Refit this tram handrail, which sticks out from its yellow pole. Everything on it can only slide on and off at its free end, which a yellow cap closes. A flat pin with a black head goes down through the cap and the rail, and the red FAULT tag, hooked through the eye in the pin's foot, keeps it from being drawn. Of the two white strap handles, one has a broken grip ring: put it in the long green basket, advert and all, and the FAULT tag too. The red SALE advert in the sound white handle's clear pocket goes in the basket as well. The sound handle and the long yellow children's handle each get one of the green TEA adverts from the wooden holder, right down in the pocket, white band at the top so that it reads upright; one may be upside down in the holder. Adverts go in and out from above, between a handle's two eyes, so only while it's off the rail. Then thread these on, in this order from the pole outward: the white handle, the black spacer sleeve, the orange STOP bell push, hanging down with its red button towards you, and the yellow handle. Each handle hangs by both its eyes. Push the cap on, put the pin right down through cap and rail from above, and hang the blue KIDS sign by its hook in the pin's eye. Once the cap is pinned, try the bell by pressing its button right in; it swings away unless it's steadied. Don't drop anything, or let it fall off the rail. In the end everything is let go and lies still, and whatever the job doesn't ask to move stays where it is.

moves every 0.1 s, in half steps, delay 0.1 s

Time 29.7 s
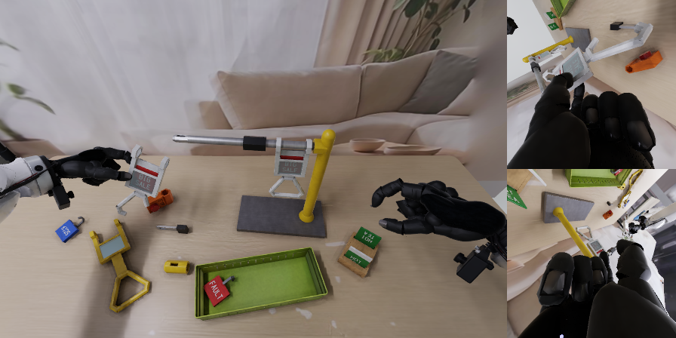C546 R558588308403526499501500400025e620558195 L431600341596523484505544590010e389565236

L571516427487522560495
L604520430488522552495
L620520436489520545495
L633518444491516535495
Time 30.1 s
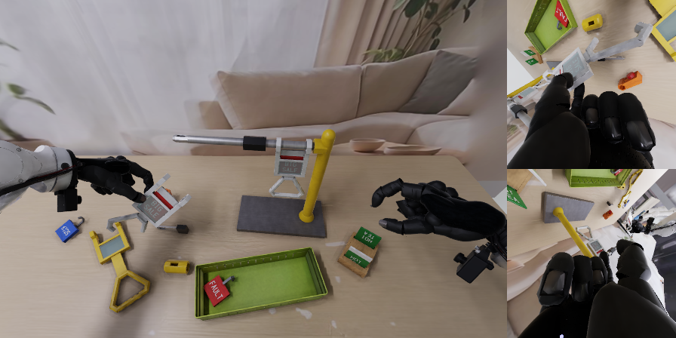C546 R558588308403526499501500400025e620558195 L447605328577555469496553585010e386561235

L638516450493514528495
L638518455495512524495
L638518455495512524495
L638520455495512524495
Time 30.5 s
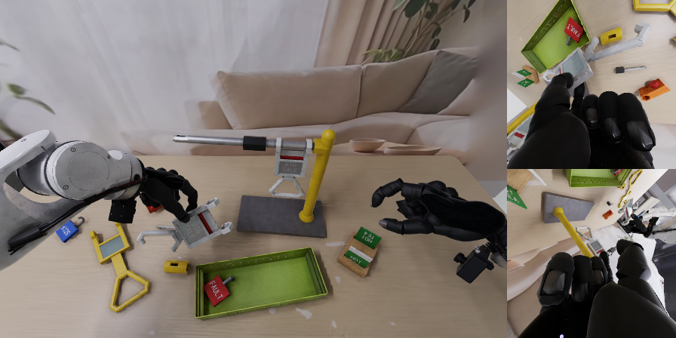C546 R558588308403526499501500400025e620558195 L473610318562568461491556582010e395565246

L638520455495512524495
L636520457493512525495
L635522458493510525495
L625524462495510524495
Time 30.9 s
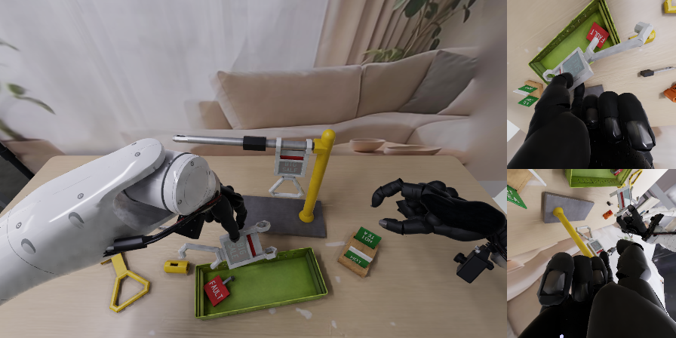C546 R558588308403526499501500400025e620558195 L500615309546575453487558580010e413567260

L618530463495510524495
L582554477496506517495
L550574487498502510495
L514582495500498506495
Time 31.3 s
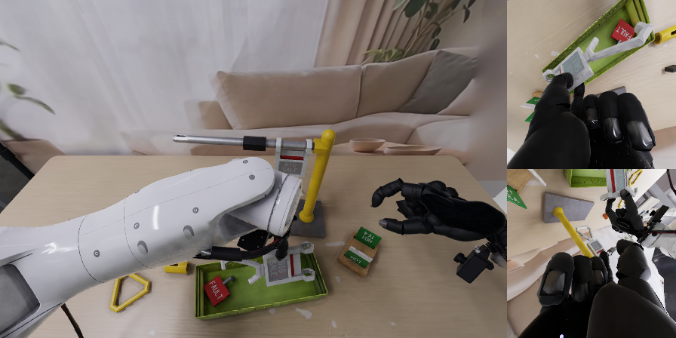C546 R558588308403526499501500400025e620558195 L517624304535579450484558580010e431567268

L506574495
L499556499
L500542497
L500522500
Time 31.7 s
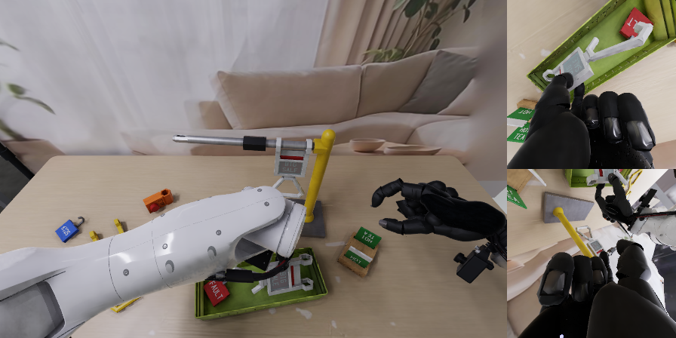C546 R558588308403526499501500400025e620558195 L518636304535579450483558580010e434572265

L500508500e505512490
Le505510493
hold
hold
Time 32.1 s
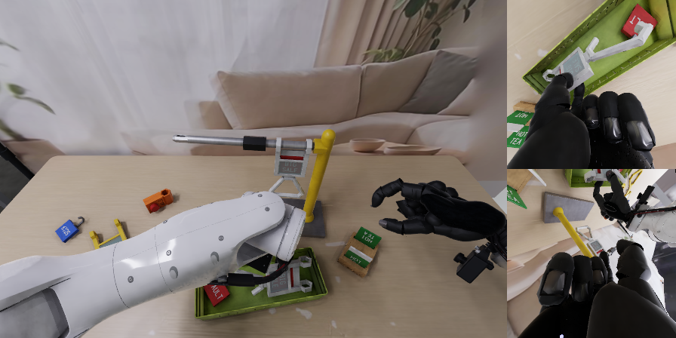C546 R558588308403526499501500400025e620558195 L518637304534579450483558580010e435574264

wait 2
L500500500499500499525
L500500500500500500525
L500498500499500501515
L499496499
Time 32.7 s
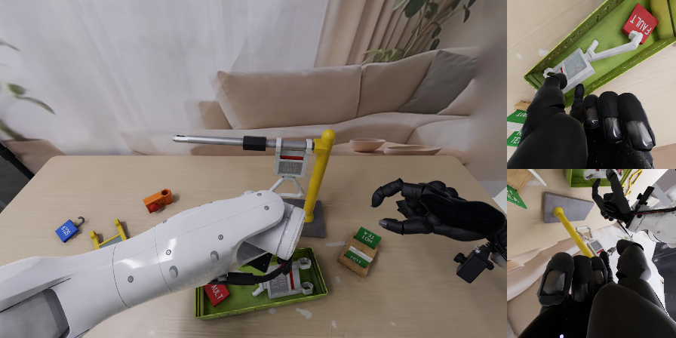C546 R558588308403526499501500400025e620558195 L518637304534579449483558579026e435574264

L500474500
L500454500
L498424515507502496500e485478513
L492404529513502494500e475472514
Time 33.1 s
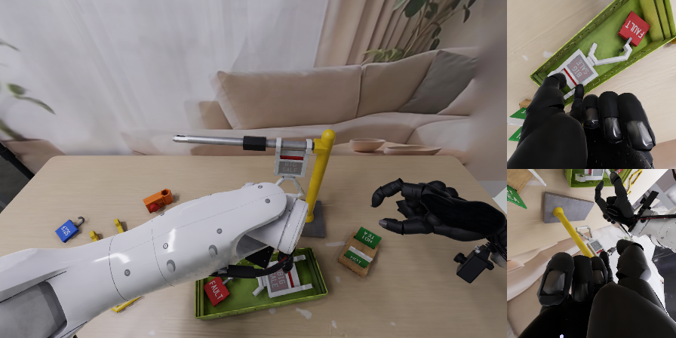C546 R558588308403526499501500400025e620558195 L517629304534579449484558580026e433571266

L482396552523506490505
L474396567532510487505
L469390567533510489506
L469382558530508489500
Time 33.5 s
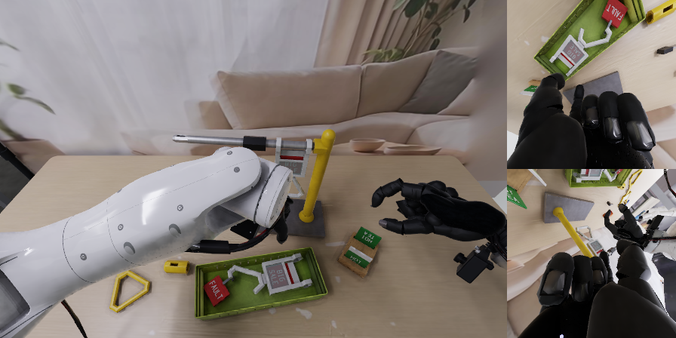C546 R558588308403526499501500400025e620558195 L513609315537585462492544590031e425565267

L471374557529508487505
L469374555527508488500
L465376559529508490505
L463378563530510489500
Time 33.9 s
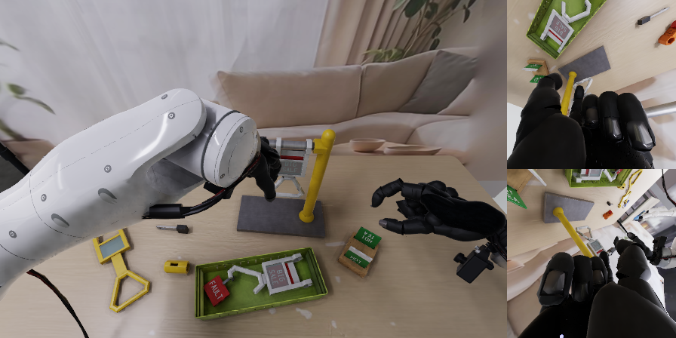C546 R558588308403526499501500400025e620558195 L507585326542588476500526597036e417559268

L460402575530508489505
L456424586527508488500
L458470587522506491500
L461500587517502492500
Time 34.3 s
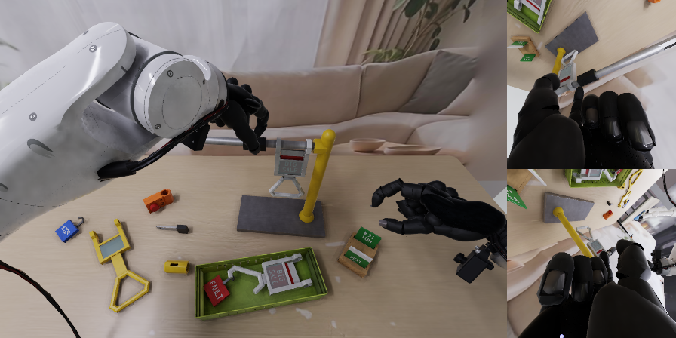C546 R558588308403526499501500400025e620558195 L499569342548587491508505600040e412557267

L469518564510502496500
L475516547506500497500
L488508525
L495504507
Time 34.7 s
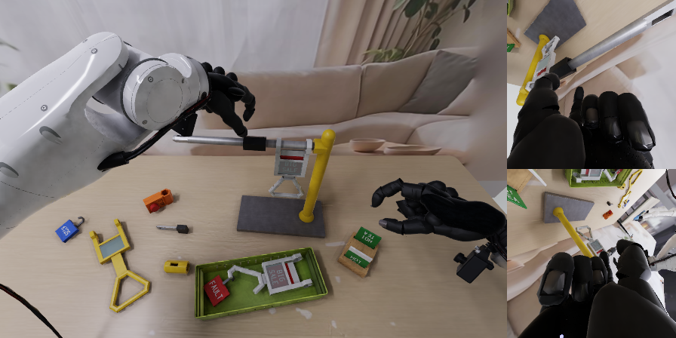C546 R558588308403526499501500400025e620558195 L494572352549587496509500600040e411558266

hold
hold
L509516498
L519532497
L524546494
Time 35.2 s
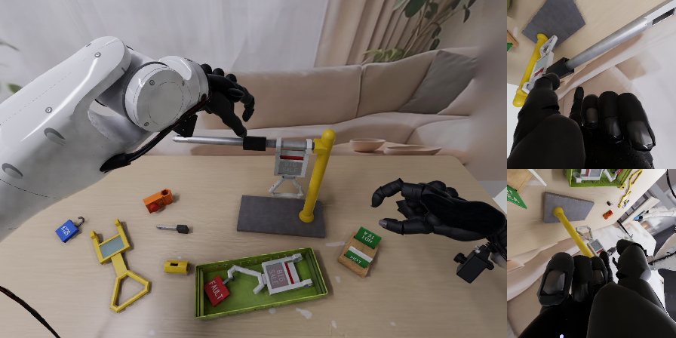C546 R558588308403526499501500400025e620558195 L496575352550587496509499600040e412559265

L523550495499502499500
L520546495
L517542498
L511524498499500501481
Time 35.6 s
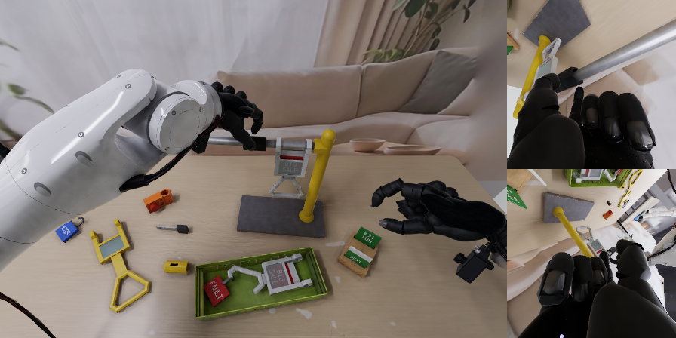C546 R558588308403526499501500400025e620558195 L500583351550586495511499599040e414562265

L503510500499498501481
L499500501500498500468
L500500500500498500477
L500500500500498500477
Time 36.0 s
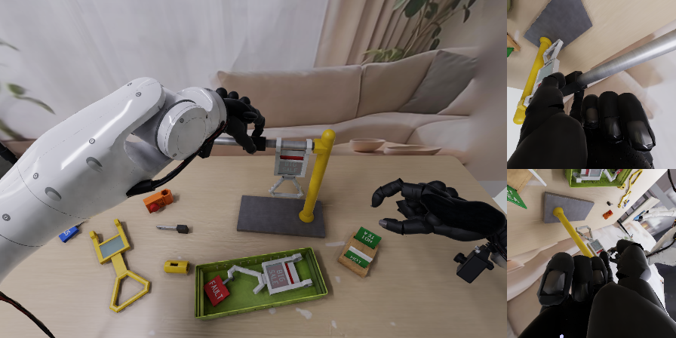C546 R558588308403526499501500400025e620558195 L501584351550586495510500599028e414563265

L500500500500498500477
hold
hold
L480500502
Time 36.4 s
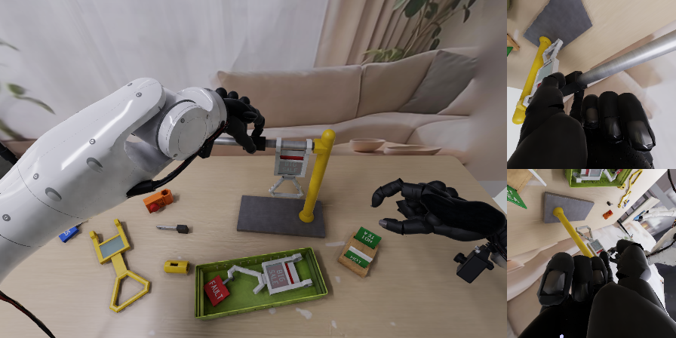C546 R558588308403526499501500400025e620558195 L501584351550586495510500600028e413563264

L460498504
L429498508
L409498510
L393498511
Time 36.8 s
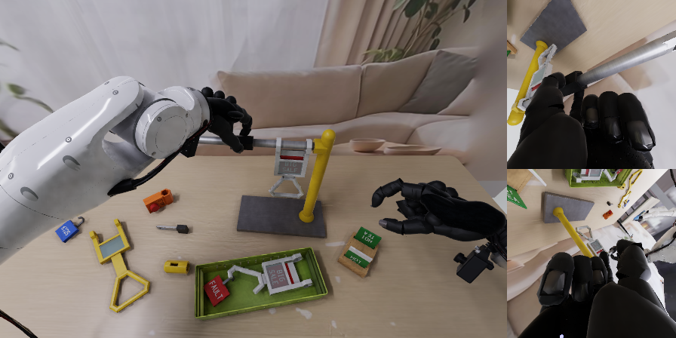C546 R558588308403526499501500400025e620558195 L489584352550587495510500600027e407561261

L389498512
L386498512
L386500512
L383500512
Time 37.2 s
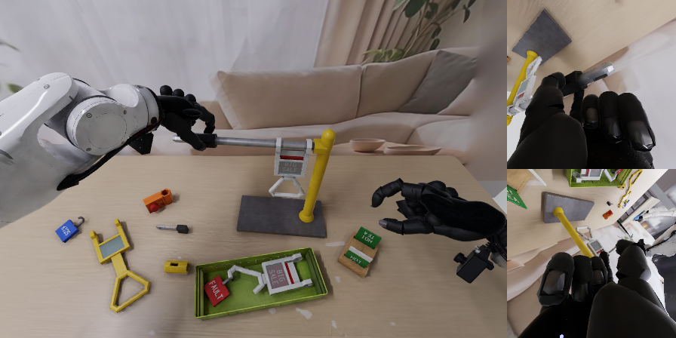C546 R558588308403526499501500400025e620558195 L467584354550587495510500599027e397559254

L385500513
L389500512
L395500509
L425524498
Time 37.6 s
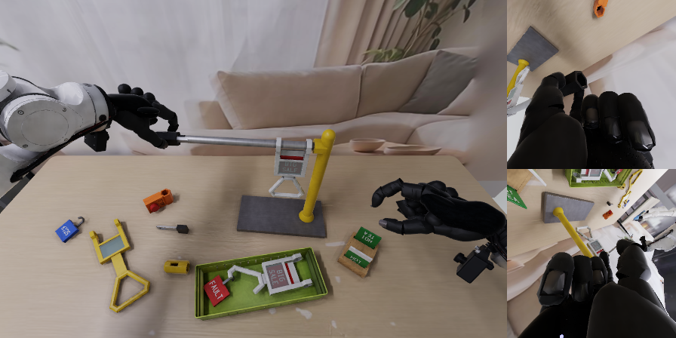C546 R558588308403526499501500400025e620558195 L446584356550587495510500599027e390557247

L454548488
L484592468e492530461
L498622456e495538456
L529634446499502499490
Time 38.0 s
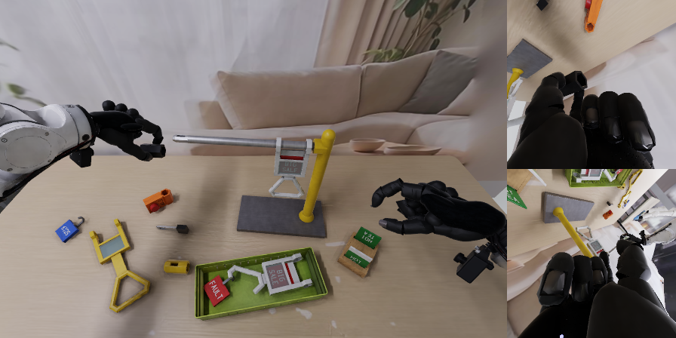C546 R558588308403526499501500400025e620558195 L441599352550587496510499600027e388559241

L545628445
L573618444499504499490
L589608446
L606594450499502496490
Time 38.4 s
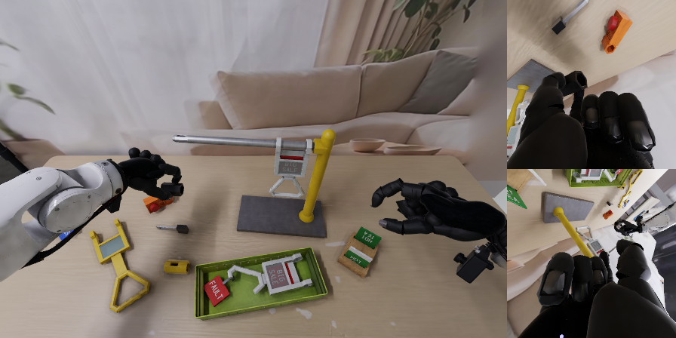C546 R558588308403526499501500400025e620558195 L453621343549587497510498599027e391568236

L611588450
L601584456
L585584463
L543580479
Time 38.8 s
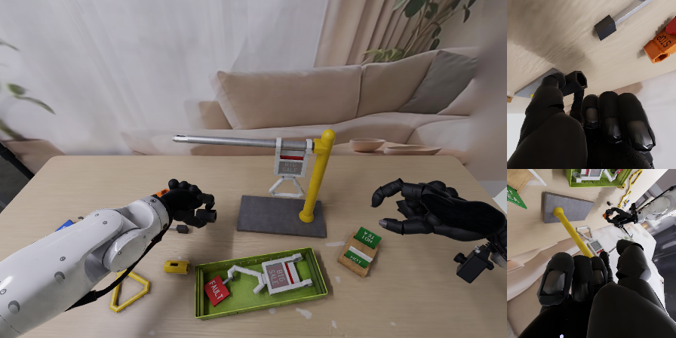C546 R558588308403526499501500400025e620558195 L472638335551586497511498599027e398577236

L516578488
L497560497
L500546497
L501522499
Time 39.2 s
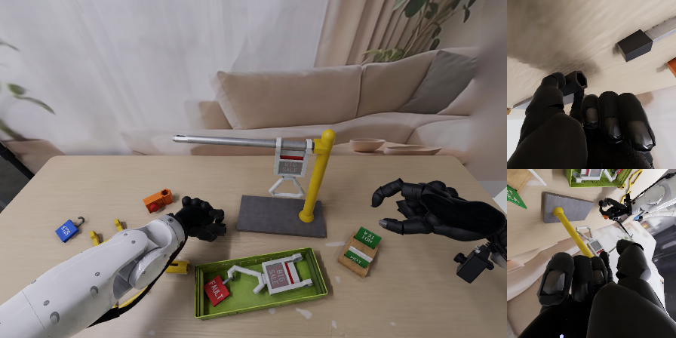C546 R558588308403526499501500400025e620558195 L474650334551586497510498599027e403581236

L502510496
hold
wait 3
L501500499501502499528
L500498500501502499528
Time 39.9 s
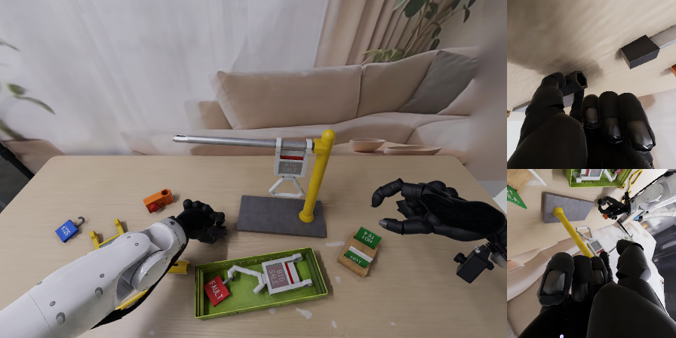C546 R558588308403526499501500400025e620558195 L474651334551586497511498599028e404581236

L497498500500500500519
L497496500
L501474501
L503454503
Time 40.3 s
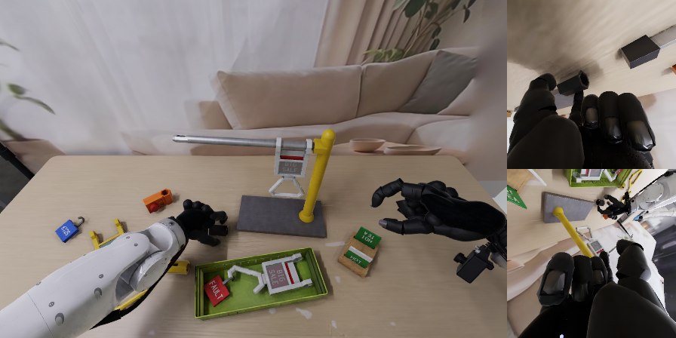C546 R558588308403526499501500400025e620558195 L474650333551586495511499599047e403581236

L513424515501498480500
L524404524499498463500
L535404533497500449496
L542412534497500440500
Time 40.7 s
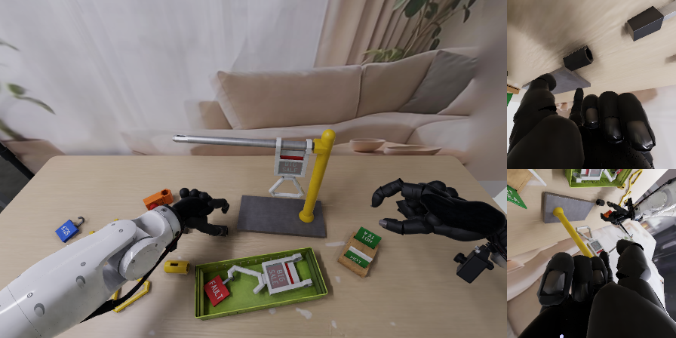C546 R558588308403526499501500400025e620558195 L480634336569572493511499599047e403580236

L542420540494498437500
L541422539494498437500
L544422539494498437500
L544420539493498436500
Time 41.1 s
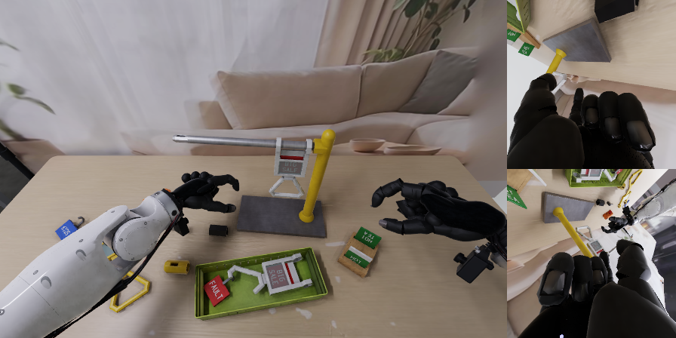C546 R558588308403526499501500400025e620558195 L489618342594534491510499599047e410583239

L542422537494498437493
L541424539496498439493
L537434534495498447500
L531444528495498456500
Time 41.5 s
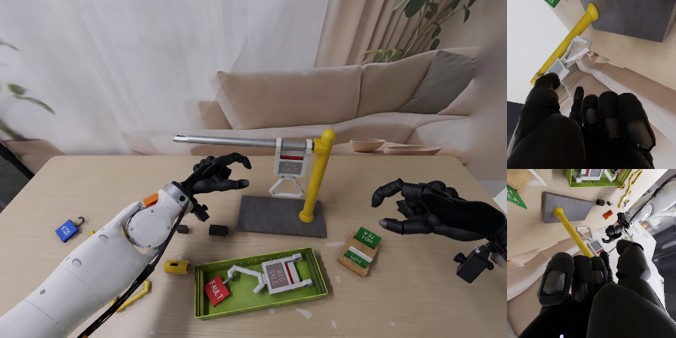C546 R558588308403526499501500400025e620558195 L498603348599492490510500600039e421587243

L520458522497498467500
L515468516497500476500
L505482512499500487500
L500492506
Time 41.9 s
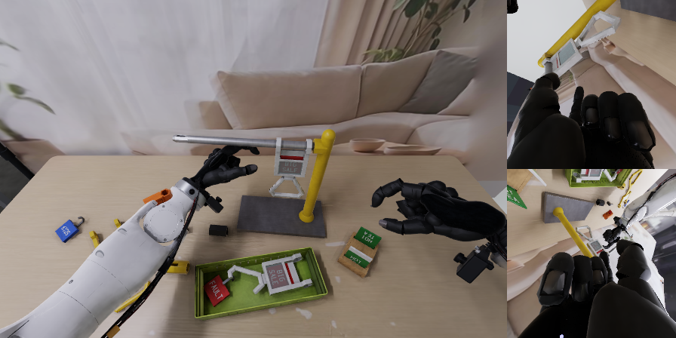C546 R558588308403526499501500400025e620558195 L502597351596474490510500599039e427587246

L497496503
L497496503
L497496503
L499496501
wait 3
L520500498
L540500493
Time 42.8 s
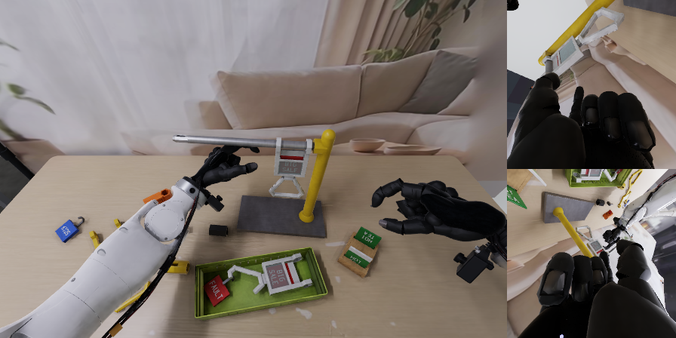C546 R558588308403526499501500400025e620558195 L502596352596474491509499600039e429588247

L554502491500498500500
L557506491
L554508491
L546508494
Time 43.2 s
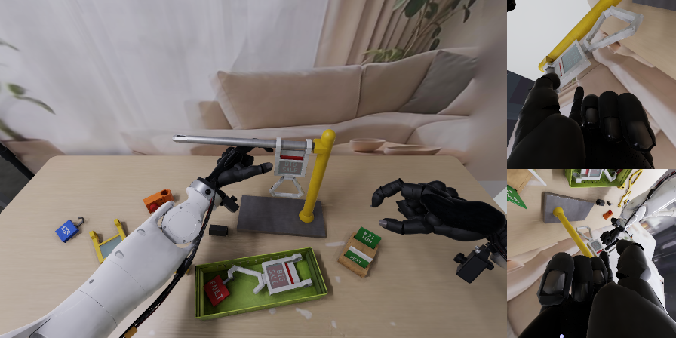C546 R558588308403526499501500400025e620558195 L513596350596474491509498600039e433588247

L524508497497500500484
L508506500497500500484
L500506503499500501481
L501506501499500501489
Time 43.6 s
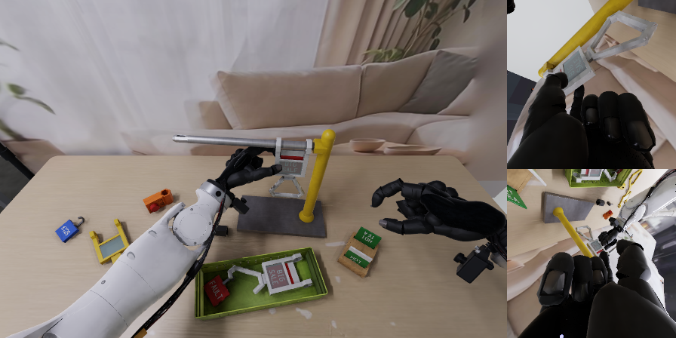C546 R558588308403526499501500400025e620558195 L516596350596473491509499600015e435589247

L501504499499500501487
L501504499499500501493
L501504499499500501494
L500504500499500501494
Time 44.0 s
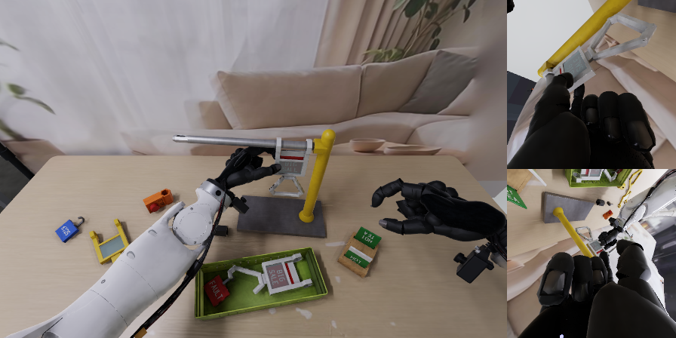C546 R558588308403526499501500400025e620558195 L516596350596473491509499600010e435588247

L500504500499500501494
hold
R480500502 L482502501
R460498507499500499500 L462500503
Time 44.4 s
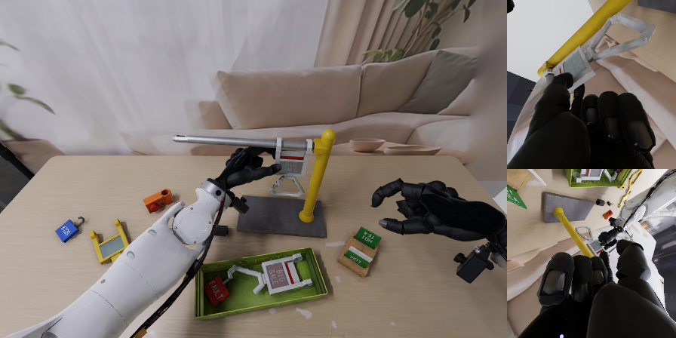C546 R557589308404526500500500400025e620558197 L515596350596474491509499600010e433588247

R424494512500498497500 L428500504494498500494
R399492517502498493500 L405500506490498501494
R379492516502496493500 L391500508489498502494
R372490517502496496500 L388500508489498502494
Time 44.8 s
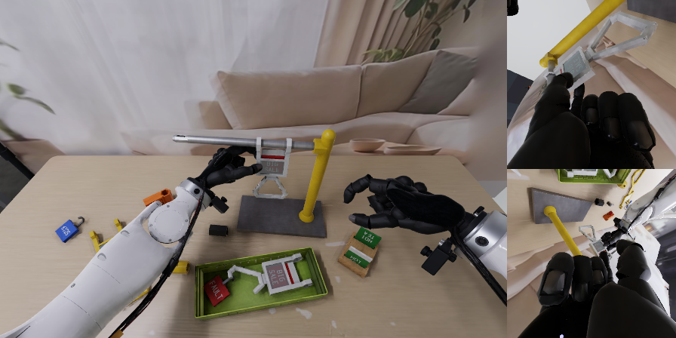C546 R540589312405531500500499400025e618563203 L499596350596474492510505599010e425588244

R368490518502498496500 L385500508490498501495
R368488518502498496500 L385500508490498501495
R369486517500496497500 L386500506489498502495
R372488517500496497500 L386500506489498502495
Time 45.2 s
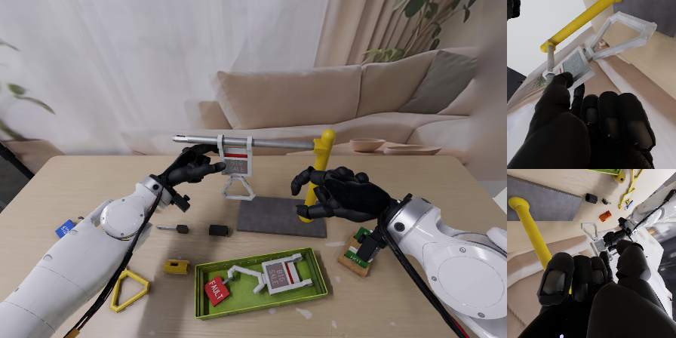C546 R516588316407536500500499400025e609576215 L478596351596474495509514599010e414585241

R386490515502496496500 L386500506489498502495
R402494514500498494500 L384500509489498502495
R430496512 L384500509490498504495
R447496508 L384498509491498502495
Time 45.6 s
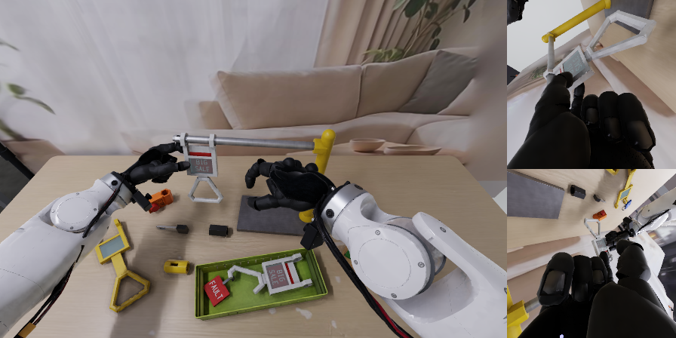C546 R497587319408539499501500400025e598584226 L456596352597474497509523597010e406580240

R474500505 L388498508491498502495
R490500501 L395496509491498502495
L409494507
L416498506
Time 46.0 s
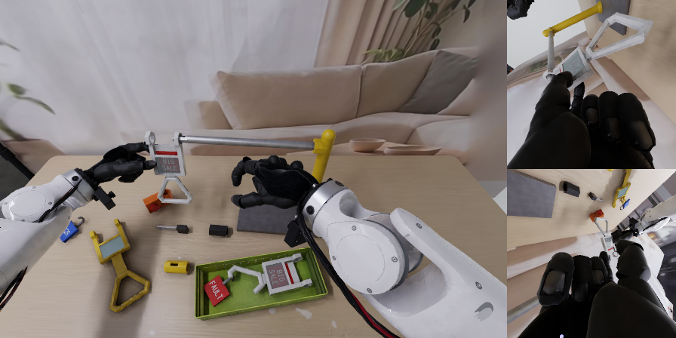C546 R493587320408539499501500400025e595585229 L437597353597475498509530595009e401576241

L451498482509498516496
L478498461516498532496
L528500433519502542496
L567502420521504546496
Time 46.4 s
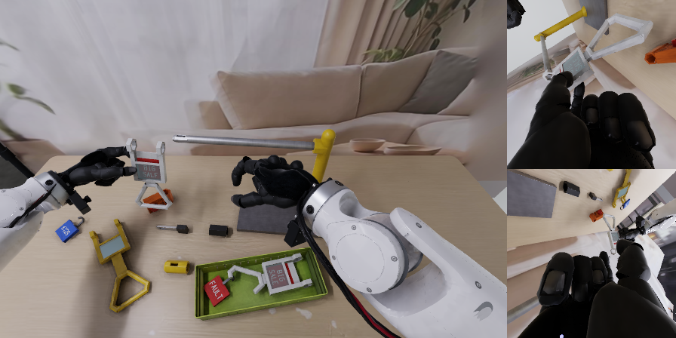C546 R493587320408539499501500400025e595585229 L431599347600496500501524597009e394572234

L606494414519506545496
L618488416518504543496e467482425
L627482422519506539496e480488445
L626476428518506535496
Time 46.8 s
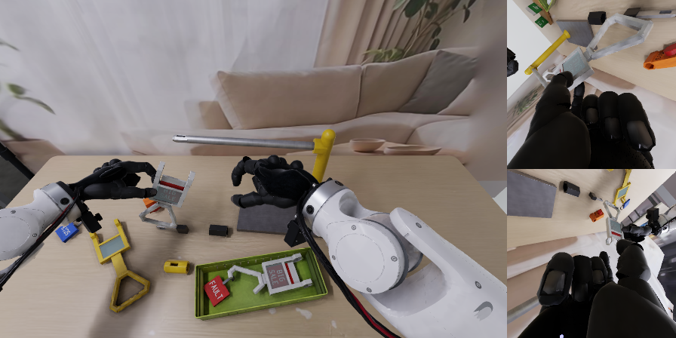C546 R493587320408539499501500400025e595585229 L452599331596529499497512599009e386569220

L610478440516504529496
L599482445513504526496
L573486461509504519496
L557486470508504512496
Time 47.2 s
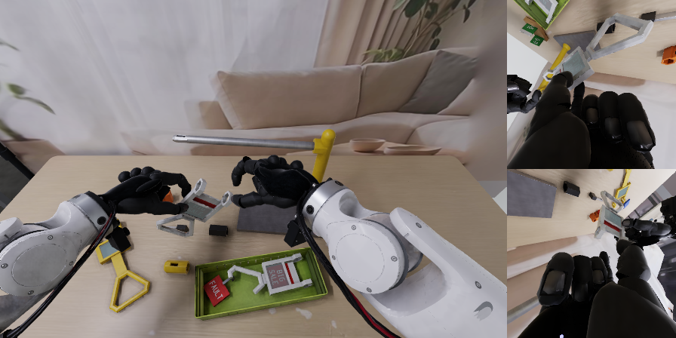C546 R493587320408539499501500400025e595585229 L470598321588548501497503600009e385568216

L527488488505502506496
L513488496
L503490503
L503492503
